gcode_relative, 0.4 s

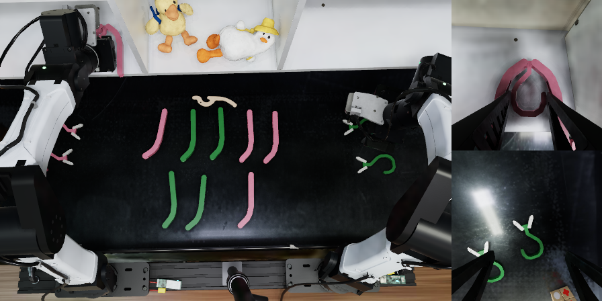R 333 -357 69, 19 14 -97, 95 -27 15, 91. L 498 247 135, 68 -5 -73, -1 -100 6, 46. Camera 67 -9 891, 24 -2 -97, -2 -100 1

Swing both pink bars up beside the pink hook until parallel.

T1 G91 G1 X1.9 Y-9.4 Z-3.9 A-4.5 B6.1 C10.7 S91.7
T2 G91 G1 X11.3 Y0.4 Z-4.5 A0.3 B0.0 C0.0 S0.0
